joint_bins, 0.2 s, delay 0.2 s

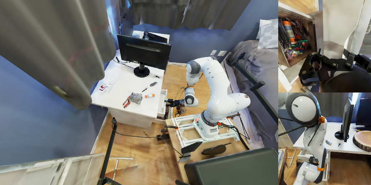R joints 6 70 -5 -130 121 100 -105, 333 192 -118, 37 83 -41, 16 38 91, 88. Camera -216 602 1046, 54 -10 -84, -18 -98 0

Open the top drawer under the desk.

128 124 123 122 126 134 128 255
